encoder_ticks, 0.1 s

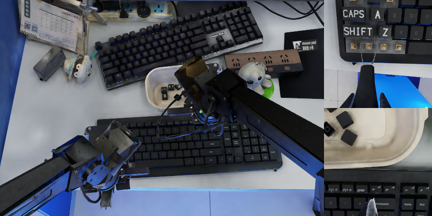R joints 36 112 88 -49 11 31, 370 -72 69, 29 0 -96, 5 -100 1, 0. L joints -41 84 56 -52 -9 -44, 224 139 72, 18 1 -98, 7 -100 0, 24. Camera 4 4 878, 43 3 -90, 0 -100 -3
2455,3327,3048,1492,2169,2402,0,1578,3009,2686,1457,1943,1546,24

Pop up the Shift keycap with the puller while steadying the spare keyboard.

2454,3291,2983,1525,2166,2401,0,1578,3012,2673,1473,1936,1542,0
